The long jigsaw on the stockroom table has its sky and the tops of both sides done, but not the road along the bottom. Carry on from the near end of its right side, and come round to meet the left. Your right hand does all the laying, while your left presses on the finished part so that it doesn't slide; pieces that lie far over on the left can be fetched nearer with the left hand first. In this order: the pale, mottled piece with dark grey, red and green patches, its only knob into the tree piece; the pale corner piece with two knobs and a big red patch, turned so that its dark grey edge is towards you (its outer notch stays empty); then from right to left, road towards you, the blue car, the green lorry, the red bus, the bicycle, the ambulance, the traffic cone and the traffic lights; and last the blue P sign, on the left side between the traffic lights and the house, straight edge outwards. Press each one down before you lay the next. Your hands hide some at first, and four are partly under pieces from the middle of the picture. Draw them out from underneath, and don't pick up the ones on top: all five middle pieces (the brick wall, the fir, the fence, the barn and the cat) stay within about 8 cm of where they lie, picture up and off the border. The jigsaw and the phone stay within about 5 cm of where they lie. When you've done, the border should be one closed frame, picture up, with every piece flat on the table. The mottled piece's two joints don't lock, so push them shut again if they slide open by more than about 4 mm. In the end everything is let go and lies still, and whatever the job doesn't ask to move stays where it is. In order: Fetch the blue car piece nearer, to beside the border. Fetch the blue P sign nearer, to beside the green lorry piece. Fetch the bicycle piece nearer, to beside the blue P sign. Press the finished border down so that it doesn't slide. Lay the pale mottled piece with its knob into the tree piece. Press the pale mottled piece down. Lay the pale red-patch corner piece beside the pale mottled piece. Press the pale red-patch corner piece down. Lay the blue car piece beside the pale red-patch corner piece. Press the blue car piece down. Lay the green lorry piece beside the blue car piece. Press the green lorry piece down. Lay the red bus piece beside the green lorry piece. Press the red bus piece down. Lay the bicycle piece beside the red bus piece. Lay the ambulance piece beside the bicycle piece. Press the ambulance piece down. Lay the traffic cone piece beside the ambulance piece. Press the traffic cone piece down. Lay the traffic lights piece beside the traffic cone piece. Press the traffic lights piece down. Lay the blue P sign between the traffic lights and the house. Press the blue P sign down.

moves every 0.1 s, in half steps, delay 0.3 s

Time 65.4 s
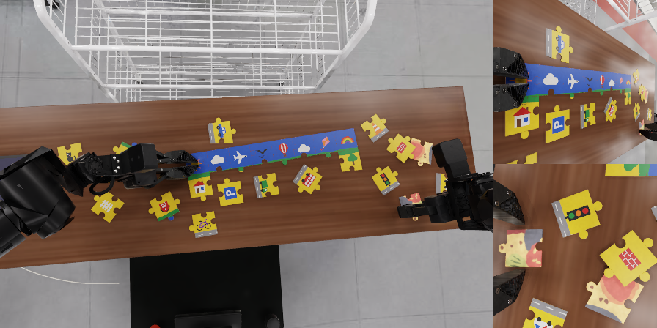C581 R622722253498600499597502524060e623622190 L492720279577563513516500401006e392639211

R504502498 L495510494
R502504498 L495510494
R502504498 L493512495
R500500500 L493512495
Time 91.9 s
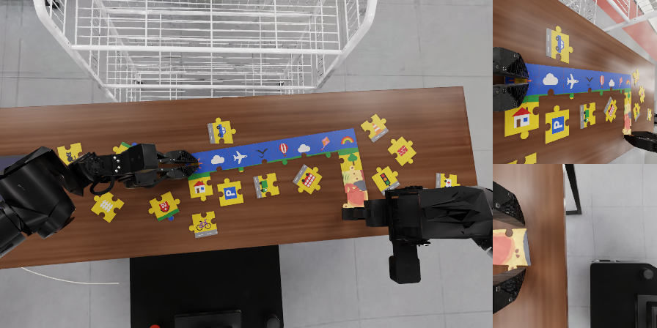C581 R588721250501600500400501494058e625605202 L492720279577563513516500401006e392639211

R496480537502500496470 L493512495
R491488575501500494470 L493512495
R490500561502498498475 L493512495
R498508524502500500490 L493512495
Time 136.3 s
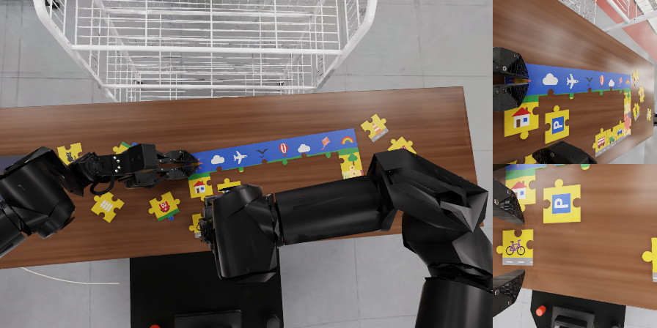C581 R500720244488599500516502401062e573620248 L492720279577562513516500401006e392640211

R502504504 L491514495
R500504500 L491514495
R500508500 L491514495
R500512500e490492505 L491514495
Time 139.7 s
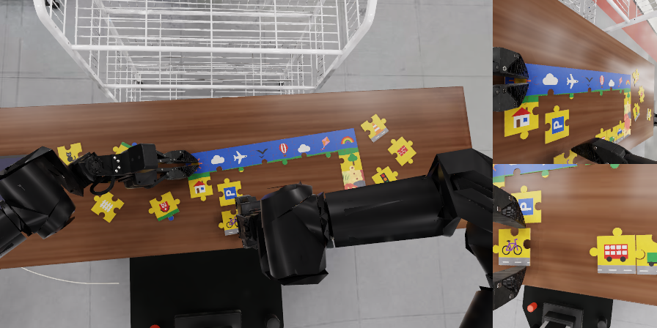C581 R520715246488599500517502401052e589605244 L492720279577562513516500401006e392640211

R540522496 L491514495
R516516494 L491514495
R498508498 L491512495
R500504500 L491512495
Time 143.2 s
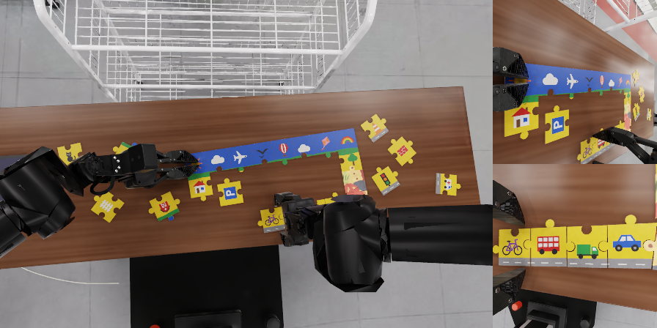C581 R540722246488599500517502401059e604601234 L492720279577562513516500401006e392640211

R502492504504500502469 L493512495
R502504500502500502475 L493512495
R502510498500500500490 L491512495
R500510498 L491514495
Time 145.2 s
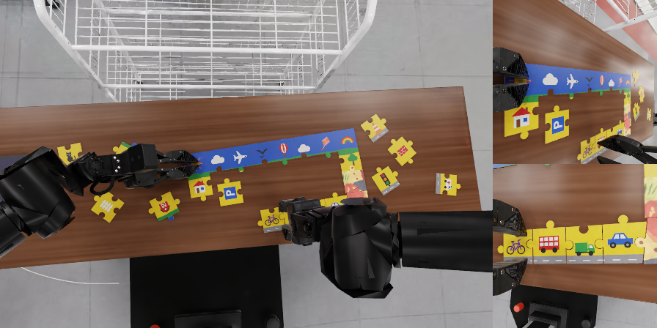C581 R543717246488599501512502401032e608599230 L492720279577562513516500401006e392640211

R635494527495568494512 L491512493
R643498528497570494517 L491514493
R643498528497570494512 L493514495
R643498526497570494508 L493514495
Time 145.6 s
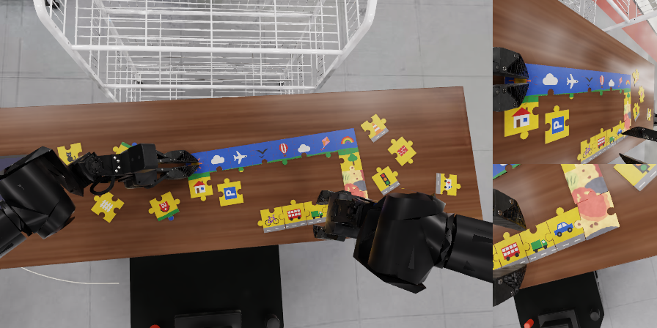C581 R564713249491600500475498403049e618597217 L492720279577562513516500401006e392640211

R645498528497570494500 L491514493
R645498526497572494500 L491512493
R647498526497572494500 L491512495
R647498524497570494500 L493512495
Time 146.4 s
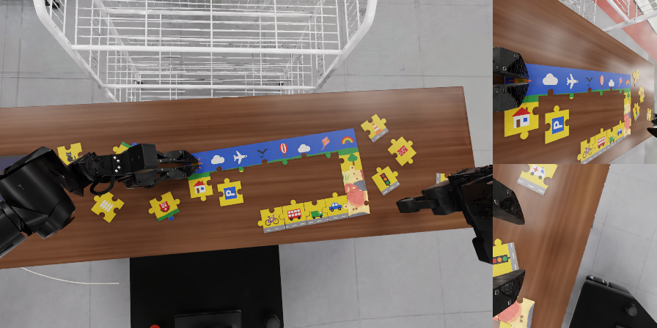C581 R620713259498600500405498469062e625598202 L492720279577562513516500401006e392640211

R575528507500534496500e485530532 L493512495
R534526499498518498500 L493514493
R514518497 L491514495
R498508500 L491514495
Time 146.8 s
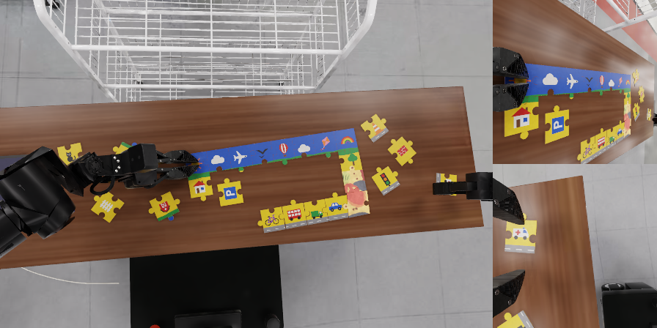C581 R642716263501600500400501505062e623600207 L492720279577562513516500401006e392640211

L491516495
L491516495
L491514493
L491514493
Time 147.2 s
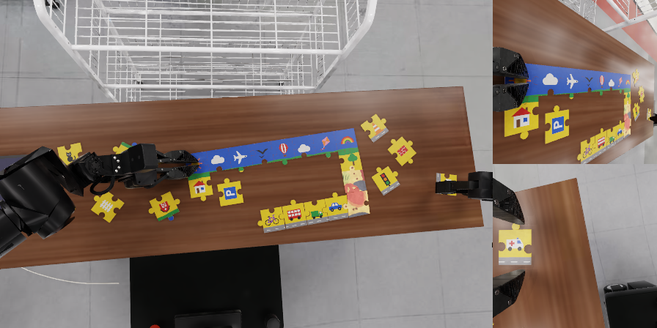C581 R645719262502600500401502510062e622602210 L492720279577562513516500401006e392640211

L493512495
L493512495
L493512493
R500508502 L491510493
R500518502 L493510493
R500520500 L493510495
R500516496 L493512495
R500508498 L491514495
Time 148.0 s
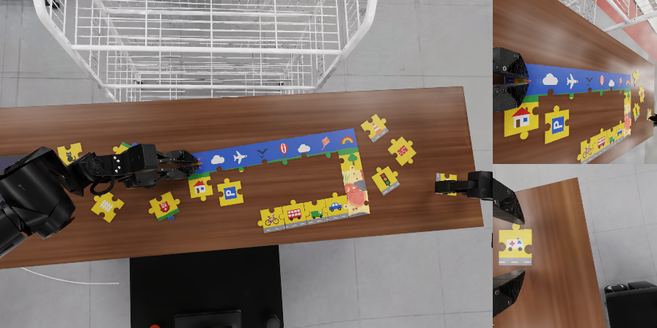C581 R645719263502600500401502510062e622603210 L492720279577562513516500401006e392640211

R502504498 L491514495
R502502498500500500493 L491514495
R500500498500500500493 L491514495
R502500498500500500488 L491514495
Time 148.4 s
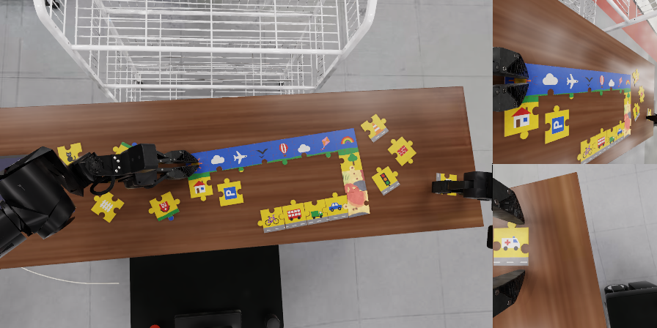C581 R644722263502600500401502511063e621604211 L492720279577562513516500401006e392640211

R502498498500498500490 L491514495
R502498498500498500486 L491514495
R500496496500500500489 L491514495
R498494496500500500492 L491514495
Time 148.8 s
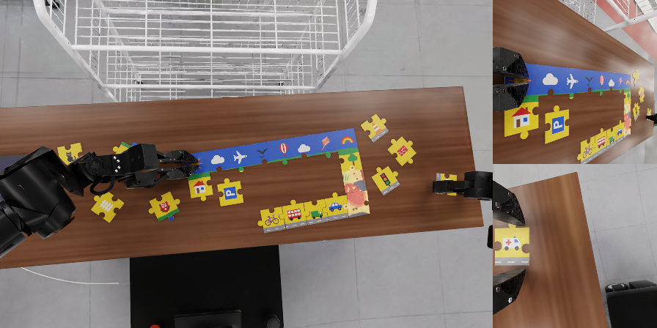C581 R644722263502600500401502511057e621604211 L492720279577562513516500401006e392640211

R498492498500500500492 L491514495
R500488500500500500492 L491514495
R500484500 L491514495
R502484500 L491514495
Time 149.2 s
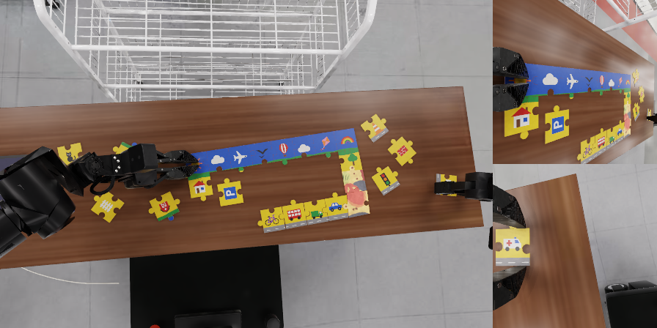C581 R644721263502600500401502511052e621603210 L492720279577562513516500401006e392640211

R502486500 L491514495
R500492500 L491514495
R500496500 L491514495
L491514495
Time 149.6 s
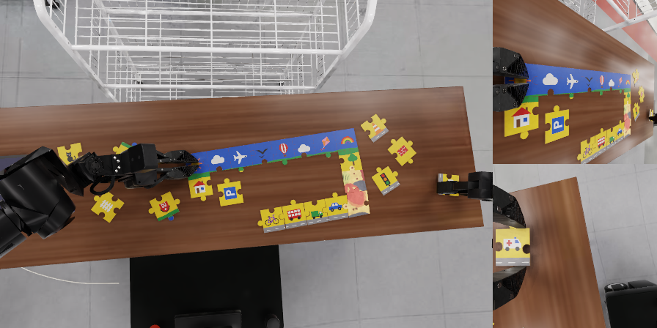C581 R644719263502600500401502511052e622602209 L492720279577562513516500401006e392640211

L491514495
L491514495
L491514495
L491514495
L491514495
R478486496500490500490 L491514495
R455474492500480500490 L491514495
R417472492500464502490 L491514495
R394476488500454502490 L491514495
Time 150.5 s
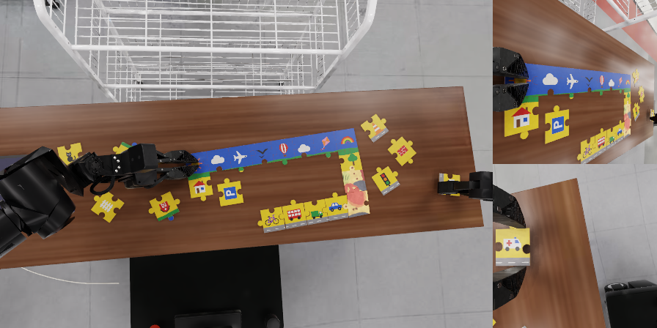C581 R644718262502600500400502509052e622602208 L492720279577562513516500401006e392640211

R370486485500446502490 L491514495
R362494482500440502490 L491514495
R353500478500438502490 L491514495
R355500476500438502490 L491512495
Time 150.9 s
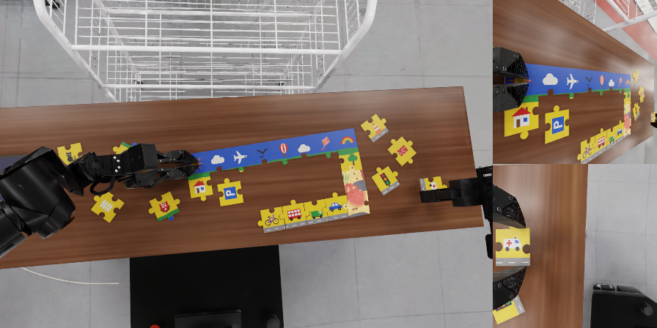C581 R628713260503600500401503483052e625599202 L492720279577562513516500401006e392640211

R355500474498438502490 L491512495
R357502474498438502490 L491512495
R357502474498438502490e475524555 L493512493
R357502472498438500490e466530566 L493512495
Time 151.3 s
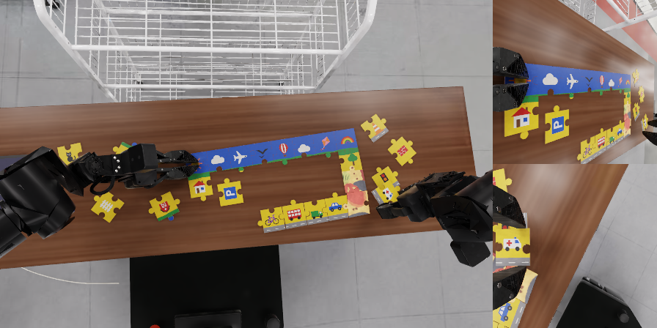C581 R600712256502600502417503444052e624599204 L492720279577562513516500401006e392640211

R353504472498438502490 L493512495
R355502472498436502490 L491512495
R359504474500438500490 L491512495
R359506472500438500490 L491512495
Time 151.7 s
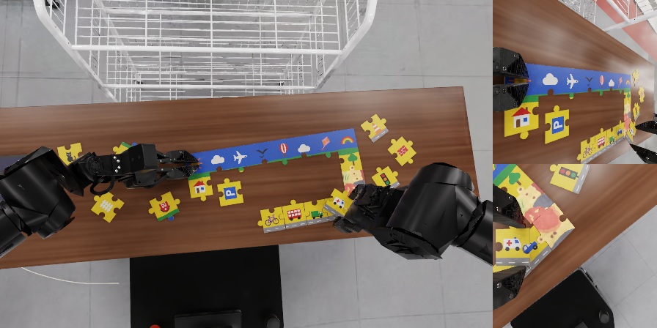C581 R572712252501600502449502414052e618603215 L492720279577562513516500401006e392640211

R371518473498442500490 L493512495
R383526475498448500490 L493512495
R411530479498460500490 L491512495
R436530482498470500490e428498545 L491512495
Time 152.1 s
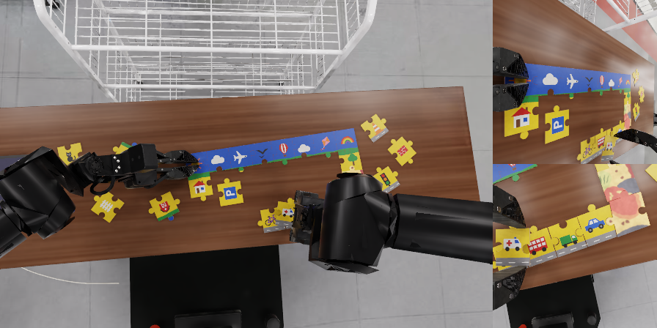C581 R547713248500600503484503401052e606607232 L492720279577562513516500401006e392640211

R471524489498486498490e456490526 L493512495
R494516499 L493512495
R502510502 L491512495
R498504498 L491512495
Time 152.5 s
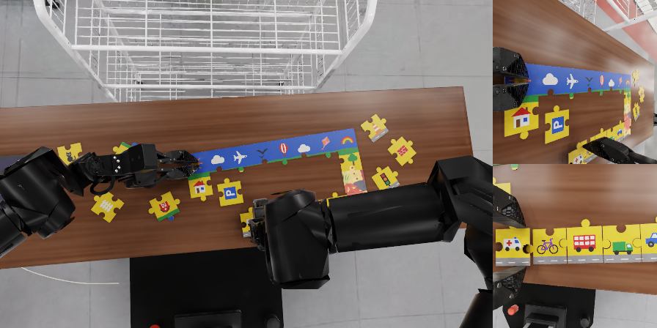C581 R528718244499600502514502401052e589610244 L492720279577562513516500401006e392640211

R498502496 L491512495
R498502496 L493512495
R498502496 L493512495
L491512495
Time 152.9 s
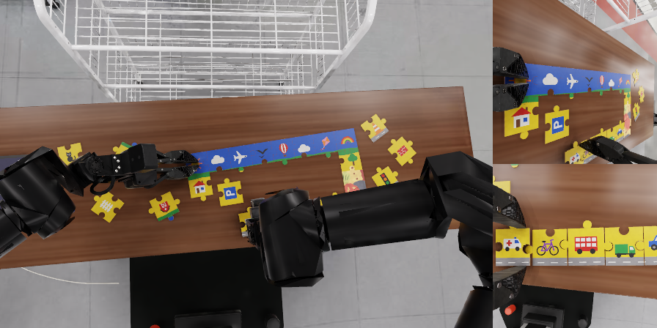C581 R527720244500600502516502401052e586609245 L492720279577562513516500401006e392640211

L491512495
L491512495
R500502498 L493512495
R502504498 L493512495
R500504500 L491512495
L491512495
L493512495
L493512495
L491514495
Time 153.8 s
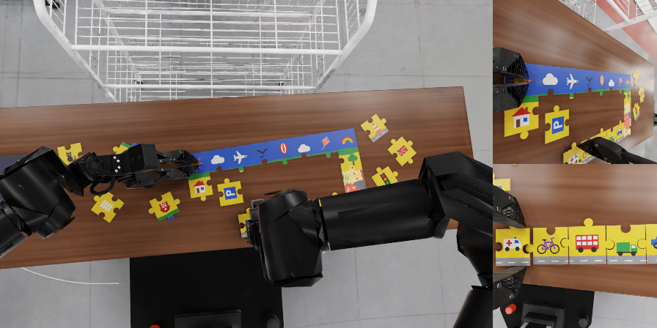C581 R527720244500600502516502401052e586610246 L492720279577562513516500401006e392640211

L491514495
L491514495
L491512495
L491512495
L491512495
L493512495
L493512495
L491512495
L491512495
L493512495
L493512495
R500502500e496486504 L491512493
Re496484504 L491512493
R502500504 L493512495
R500502502 L493514495
R502504500 L491514495
R502504500 L491514495
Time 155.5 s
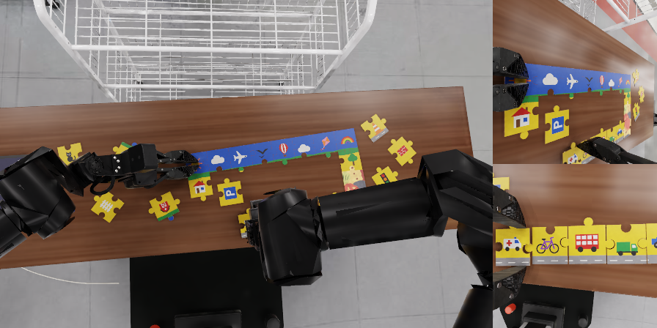C581 R527721244500600502516502401052e585609246 L492720279577562513516500401006e392640211

R500504500 L491514495
L491514495
Re496488504 L491514495
Re496488504 L491514495
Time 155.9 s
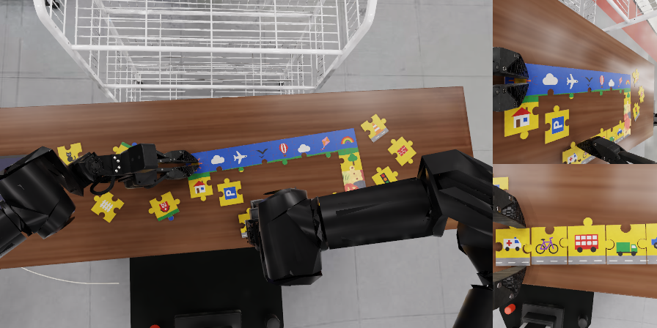C581 R527721244500600502516502401052e585609246 L492720279577562513516500401006e392640211

L491514495
L491514495
L491514495
L491514495
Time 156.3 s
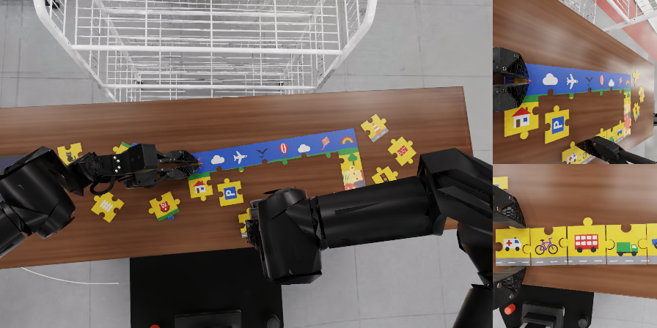C581 R527722244500600502516502401052e585608247 L492720279577562513516500401006e392640211

L491514495
L491514495
L491514495
R500502500500500500514 L491514495
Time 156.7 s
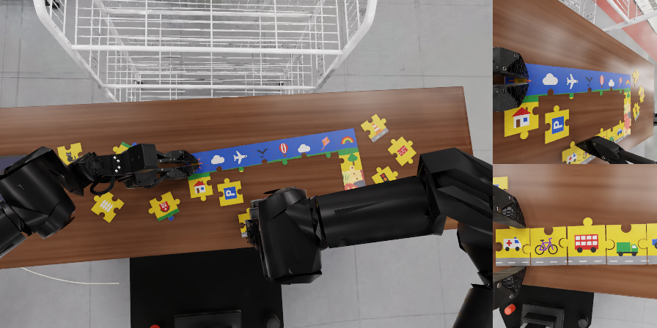C581 R527722244500600502516502401052e585608247 L492720279577562513516500401006e392640211

R500502500500500500508 L491514495
R500500500500500500506 L491514495
R500498498 L491514495
R500488500 L491514495
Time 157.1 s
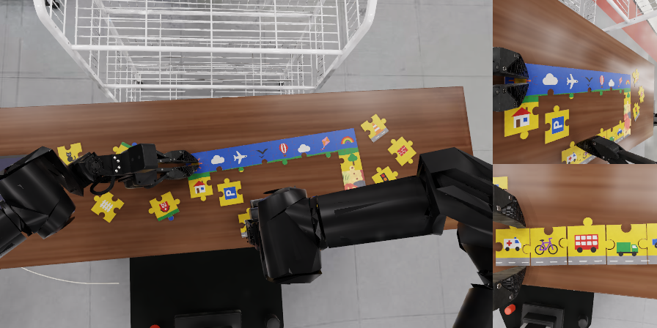C581 R527722244500600502516502401056e585607247 L492720279577562513516500401006e392640211

R500478500 L491512495
R500482502502500502469 L491512495
R502490502504500502469 L491512495
R502502500502500500475e496494502 L493512493
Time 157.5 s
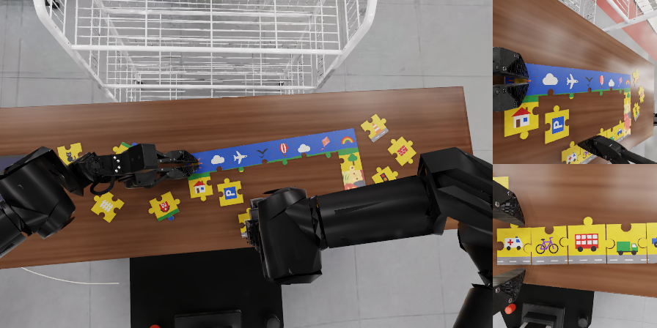C581 R527720244500600502516502401059e585607247 L492720279577562513516500401006e392640211

R502510498500500500490e490496505 L493512495
R502512502 L493512495
R502508502 L491512493
R500504500 L491512495
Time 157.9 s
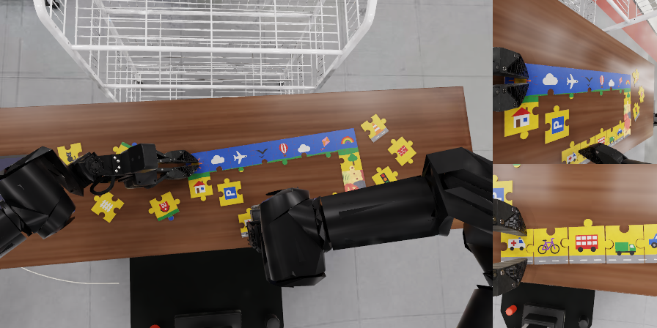C581 R527719244499600503516503401030e585606247 L492720279577562513516500401006e392640211

L493512495
L493512495
L491512495
L491512493
L491514495
L493514495
L491514495
R500492502 L491514495
R500482502 L491514495
R517472514500498500508 L491514495
R533468527500494500508 L491512495
R559472548502490498515 L491512495
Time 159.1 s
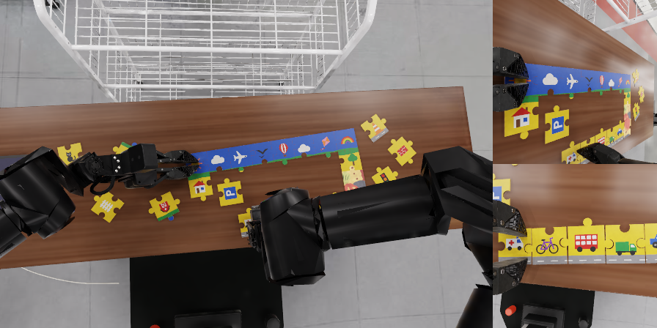C581 R527720244499600503516503401029e586604247 L492720279577562513516500401006e392640211

R576480559502488498512 L491512493
R597488571500486498517 L493512493
R606496576500484500512 L493512495
R615498583500486498517 L491514495
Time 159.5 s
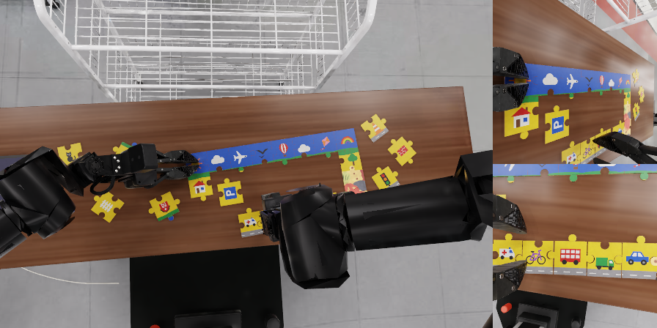C581 R535714251499600503522503402040e592596244 L492720279577562513516500401006e392640211

R615498581500488498512 L491514493
R613498585502486498508 L491514495
R613500583502486498500 L493514495
R613500583500486498500 L491514495
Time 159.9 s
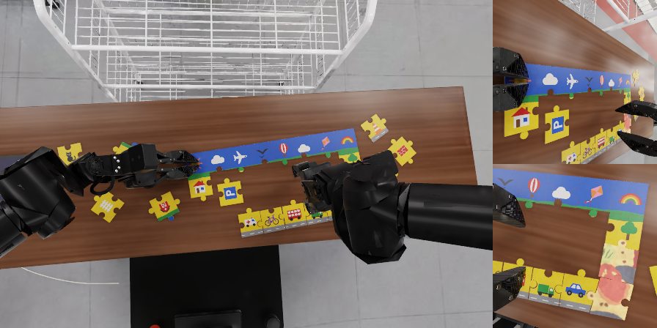C581 R554714266498600502534503406057e602587236 L492720279577562513516500401006e392640211

R613498583500486498500 L491514495
R615500585502486496500 L491514495
R615502581500488496500 L491512495
R606510572500488498500 L491512495
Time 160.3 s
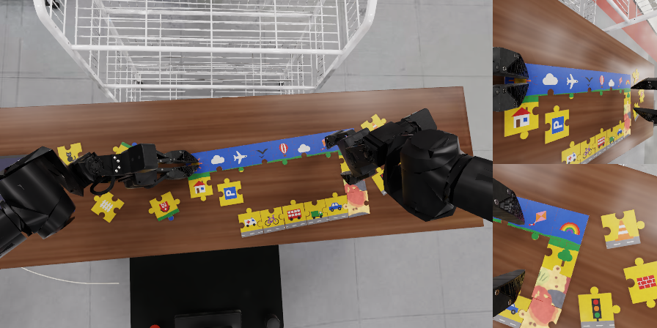C581 R574713282498600502546503411062e607585232 L492720279577562513516500401006e392640211

R597514571502488498500 L491512495
R575524551500490498500e454554541 L493512495
R558530540500494496500e450560539 L493512495
R534526517 L491512493
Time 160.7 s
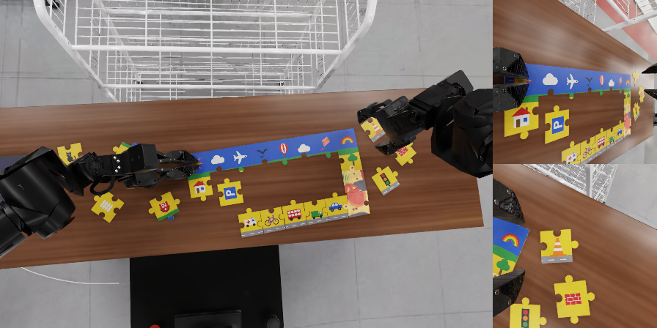C581 R595714297498600502555503417062e604591235 L492720279577562513516500401006e392640211

R518520502 L491512493
R502510498 L493512495
R500504498 L493512495
L491512493
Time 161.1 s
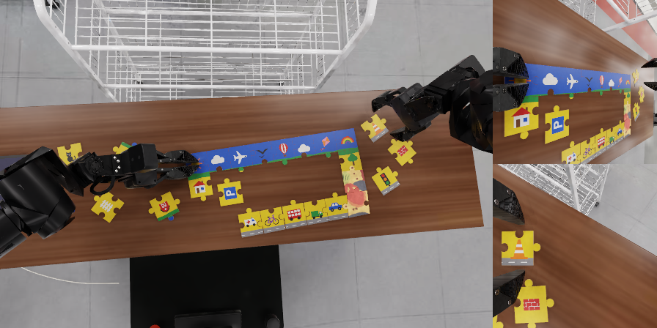C581 R604718304499600502559502419062e597600241 L492720279577562513516500401006e392640211

L491514495
L493514495
L491514495
L491514495
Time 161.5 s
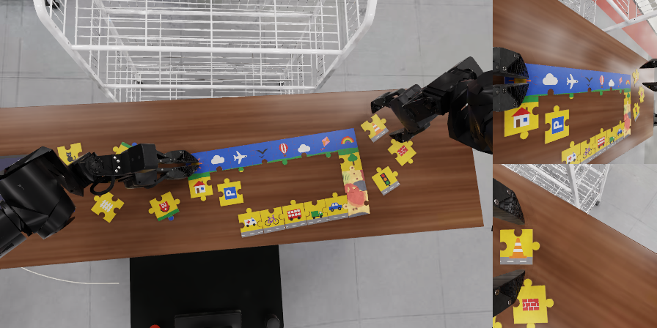C581 R604719304499600501559502419062e596601241 L492720279577562513516500401006e392640211

L491512495
R500504502 L491512495
R500506502 L491512495
R498510500 L493512495
R496514500 L493512495
R496514500 L491512493
R498514498 L491512493
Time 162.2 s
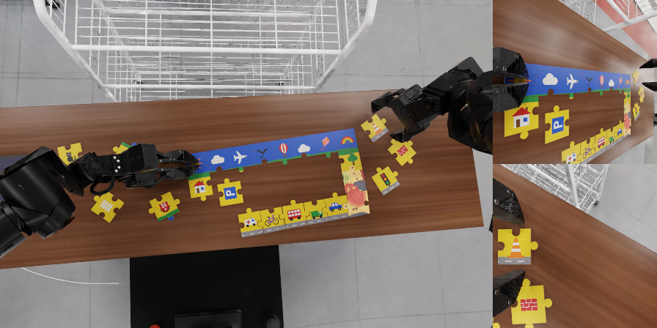C581 R604720304500600502558502419062e596602241 L492720279577562513516500401006e392640211

R498510500 L493512495
R498506500e487508507 L491512495
R498502500498500502493 L491514495
R502498498498498500493 L493514495
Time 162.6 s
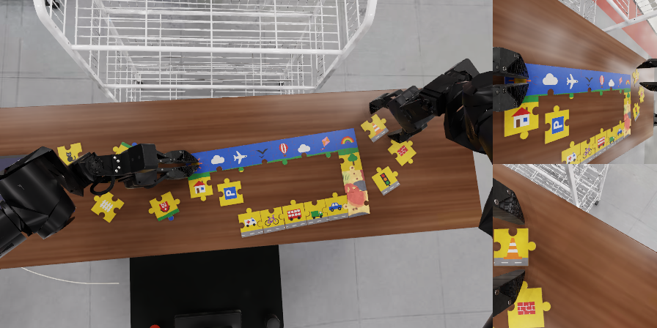C581 R604722304499600502558502419062e595604241 L492720279577562513516500401006e392640211

R504500498500500498489 L491514495
R500500498500500500492 L491514495
R498500498500500502488 L491514495
R500500498500500500490 L491514495
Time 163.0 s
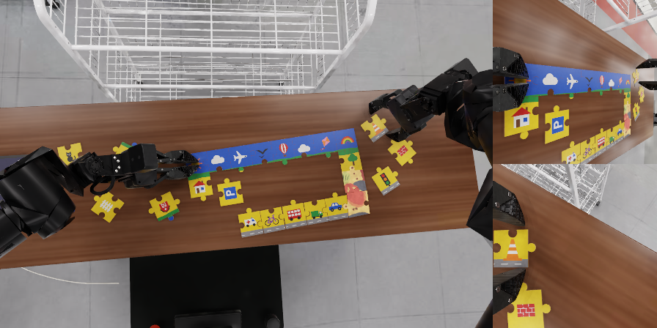C581 R604722305499600501558502419057e594605242 L492720279577562513516500401006e392640211

R500498498500500500492 L491512495
R498496498500500500492 L491512495
R500488498500500500492 L491512495
R502482500 L491512495
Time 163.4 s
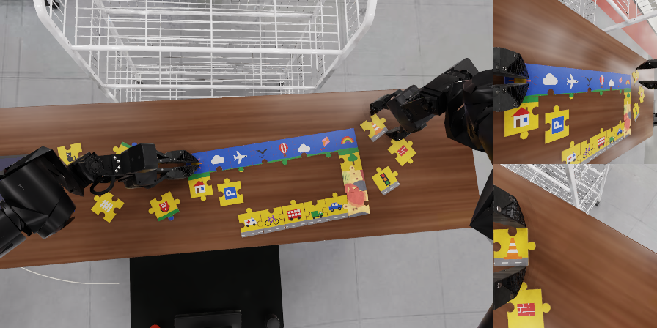C581 R604722305499600502558502419052e594604242 L492720279577562513516500401006e392640211

R504482502 L493512495
R502486502 L493512495
R502492500 L491512493
R502496500 L491512493
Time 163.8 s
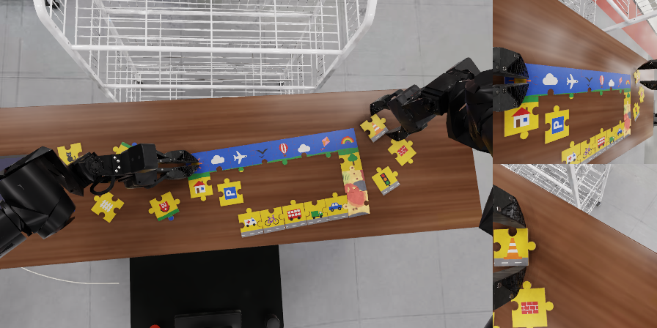C581 R603720304498600501558502419052e595602242 L492720279577562513516500401006e392640211

R504498500 L493512495
R504498500 L493512495
L491512493
R504498502 L491514495
